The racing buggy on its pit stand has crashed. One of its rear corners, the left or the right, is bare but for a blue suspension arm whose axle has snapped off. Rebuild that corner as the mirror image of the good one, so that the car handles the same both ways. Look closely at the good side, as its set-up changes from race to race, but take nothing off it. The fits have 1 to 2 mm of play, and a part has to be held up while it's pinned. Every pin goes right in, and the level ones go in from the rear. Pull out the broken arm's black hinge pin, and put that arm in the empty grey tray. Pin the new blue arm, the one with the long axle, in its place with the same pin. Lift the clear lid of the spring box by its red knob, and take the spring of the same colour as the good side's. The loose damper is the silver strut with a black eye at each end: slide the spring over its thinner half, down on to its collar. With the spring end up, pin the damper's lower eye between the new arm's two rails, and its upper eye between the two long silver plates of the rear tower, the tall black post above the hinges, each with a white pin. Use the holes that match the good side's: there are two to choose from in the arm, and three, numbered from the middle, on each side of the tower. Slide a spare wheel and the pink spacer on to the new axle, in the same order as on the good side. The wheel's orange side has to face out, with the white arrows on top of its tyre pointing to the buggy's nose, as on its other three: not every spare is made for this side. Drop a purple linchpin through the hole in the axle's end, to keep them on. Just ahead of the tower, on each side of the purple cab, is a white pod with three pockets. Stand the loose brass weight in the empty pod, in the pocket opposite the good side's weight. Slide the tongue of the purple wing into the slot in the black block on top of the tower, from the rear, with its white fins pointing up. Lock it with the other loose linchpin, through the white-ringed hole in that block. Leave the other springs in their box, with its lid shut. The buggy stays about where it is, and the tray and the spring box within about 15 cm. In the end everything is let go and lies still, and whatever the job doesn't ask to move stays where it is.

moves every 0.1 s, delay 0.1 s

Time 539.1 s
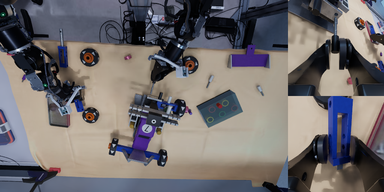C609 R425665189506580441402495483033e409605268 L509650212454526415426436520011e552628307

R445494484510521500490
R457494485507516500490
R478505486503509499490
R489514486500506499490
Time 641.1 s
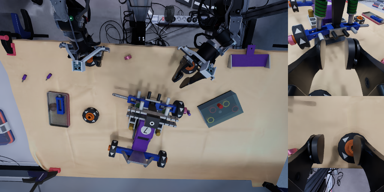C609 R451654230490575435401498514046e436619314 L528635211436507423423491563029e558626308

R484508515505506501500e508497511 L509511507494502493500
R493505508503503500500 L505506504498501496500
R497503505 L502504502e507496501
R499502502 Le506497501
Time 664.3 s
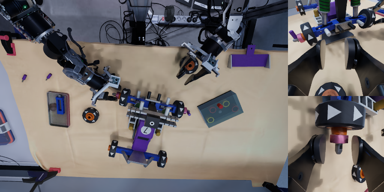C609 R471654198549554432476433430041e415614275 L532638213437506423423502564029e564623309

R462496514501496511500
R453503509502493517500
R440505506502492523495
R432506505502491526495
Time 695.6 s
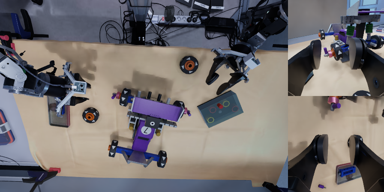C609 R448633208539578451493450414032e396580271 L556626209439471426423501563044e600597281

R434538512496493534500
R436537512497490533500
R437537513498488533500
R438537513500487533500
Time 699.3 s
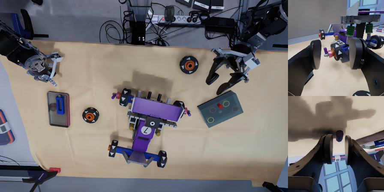C609 R391669212474580446571477433018e398588272 L556626209439471426423501563044e600597281

hold
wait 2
R500500500502500501500
R500501500503500502500
R500501499503500502500
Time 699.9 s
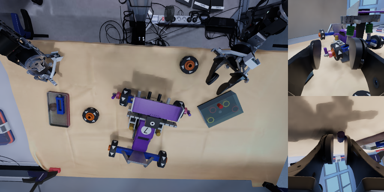C609 R391670213473581447571479432017e398588272 L556626209439471426423501563044e600597281

R501501497503500503500
R501501497503499503500
R502501497502499502500
R502501498501500501483
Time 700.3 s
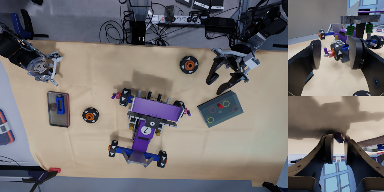C609 R390670212470582450571484432017e398588271 L556626209439471426423501563044e600597281

R502501498501500500483
R502500498501500500490
R501500498500500500491
R501500499500500500491
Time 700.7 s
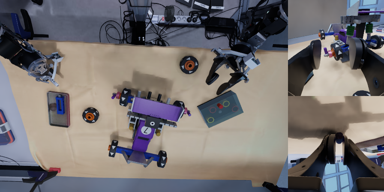C609 R390670212470582451571486431010e399588271 L556626209439471426423501563044e600597281

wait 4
R501492500
R501484500
R511478496497502495491
R519475492495505491491
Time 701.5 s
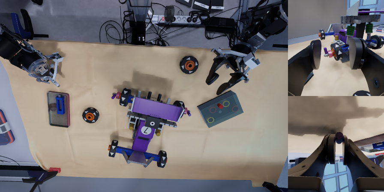C609 R392668212471583452572486432010e398587271 L556626209439471426423501563044e600597281

R535469486492508485491
R546465484491510480491
R553460482491510478491
R553459484493510478491
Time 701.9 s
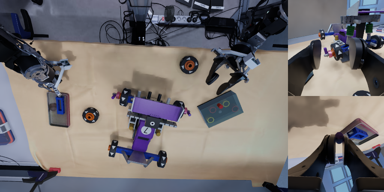C609 R405659209482583448559467427010e397584272 L556626209439471426423501563044e600597281

R554456484494509477491
R554455484495509476491
R556455484498509475491e503498482
R556455485500508475491e505498476
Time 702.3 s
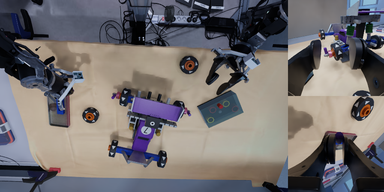C609 R430643203504583444529446421010e398585270 L556626209439471426423501563044e600597281

R556452484501507476491
R557452484502507475491
R558452484505507475491
R559453485508506475491e517496460
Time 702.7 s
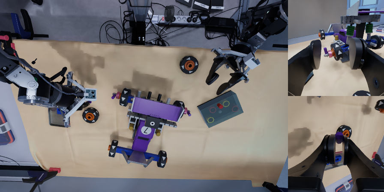C609 R452628200525581448500446416010e401586259 L556626209439471426423501563044e600597281

R561453485509505474491e520494458
R559456485511505475491
R562462486514504474491
R564467486515503474491
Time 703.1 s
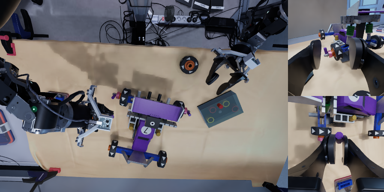C609 R477612195550575457475466410010e409586244 L556626209439471426423501563044e600597281

R561477487513502476491
R557485489511501478491
R544495492509501484491
R532502494507501489491
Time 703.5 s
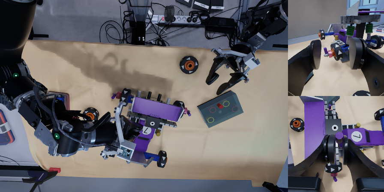C609 R498605190569564466465488407010e421589233 L556626209439471426423501563044e600597281

R518509498504500493491
R509513499502500497491e509516503
R502510500e505511504
R500504500
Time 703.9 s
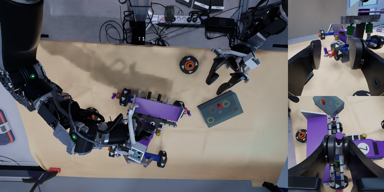C609 R507607189575558469464497407010e427594231 L556626209439471426423501563044e600597281

hold
R498500499
R498500499
R498500499
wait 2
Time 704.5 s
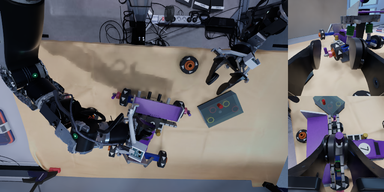C609 R507607189576558469464498407010e428595232 L556626209439471426423501563044e600597281

hold
R499502500499500498491
R499504500498501496491
R498504500499501497491
R499502501
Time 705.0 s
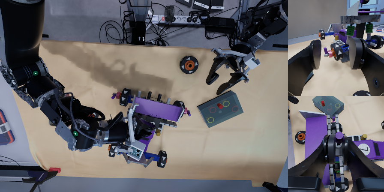C609 R507608189577555468463498407010e427597233 L556626209439471426423501563044e600597281

hold
hold
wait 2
R500502500
R500505500
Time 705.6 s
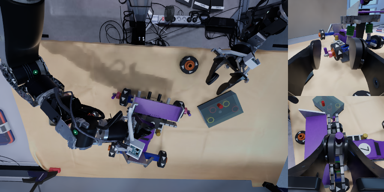C609 R507609189577555468463498407010e427597233 L556626209439471426423501563044e600597281

R500508500
R500508500
R500506500
R500503501
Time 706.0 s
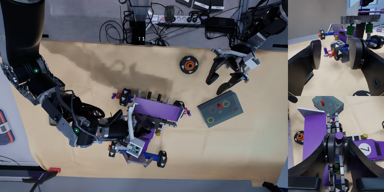C609 R507610189578554468463497407010e427598234 L556626209439471426423501563044e600597281

R500502500
R500502500
R500502500
R500502500
R500502500
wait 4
R501503501
R501505501
R501506501
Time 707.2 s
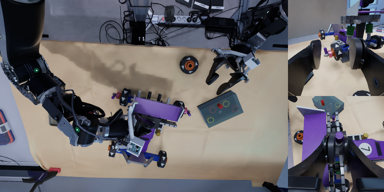C609 R507611189578554468463497407010e427599234 L556626209439471426423501563044e600597281

R501506501
R501504501501499501514
R501502501501499500511
R500500500500500500507
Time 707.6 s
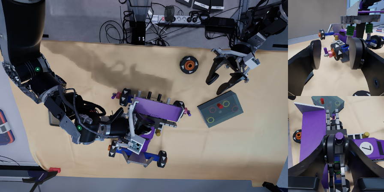C609 R507613189577555468463498407016e427599235 L556626209439471426423501563044e600597281

hold
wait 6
R493495502
R486491503
R479485510498502498500
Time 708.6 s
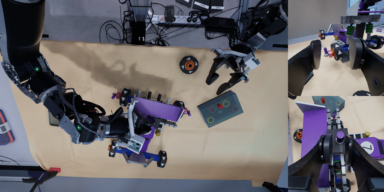C609 R506613190577555469464498407020e426599236 L556626209439471426423501563044e600597281

R476480516496504495500
R473481531492509488500
R471484540489514483500
R465497547488515479507
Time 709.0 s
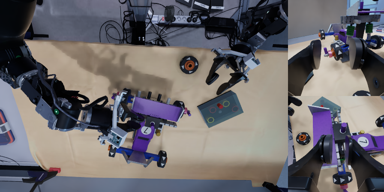C609 R498605197579543456454494411020e416599247 L556626209439471426423501563044e600597281

R461507545489516476507
R460528545490517477509
R461539547488517475506
R466552553488517476500
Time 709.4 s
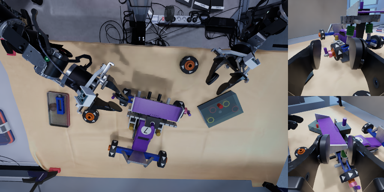C609 R487604210576507436436494423029e406603276 L556626209439471426423501563044e600597281

R468562557488518478500
R477561555491515483500e533520570
R487553546495512488500e535520551
R493531527497508491500
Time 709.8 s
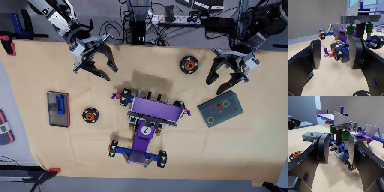C609 R478622227561477424422498438031e412608300 L556626209439471426423501563044e600597281

R496516513498505495500
R498505505499502497500
R499502502
hold
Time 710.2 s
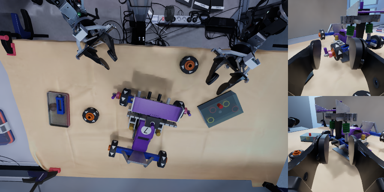C609 R477628231555472421418500443031e418611306 L556626209439471426423501563044e600597281

hold
hold
hold
hold
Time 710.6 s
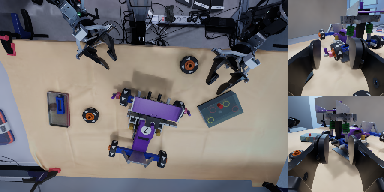C609 R477628231555471421418501443031e418611306 L556626209439471426423501563044e600597281

hold
hold
hold
hold
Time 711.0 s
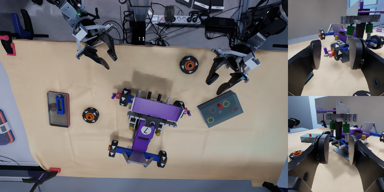C609 R477628232555471421418501443031e419611306 L556626209439471426423501563044e600597281

hold
hold
hold
hold
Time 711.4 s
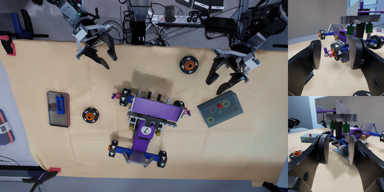C609 R477628232555471421418501443031e419611306 L556626209439471426423501563044e600597281

hold
hold
hold
hold
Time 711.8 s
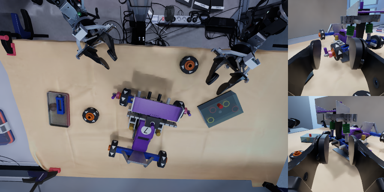C609 R477628232555471421418501443031e419611306 L556626209439471426423501563044e600597281

done
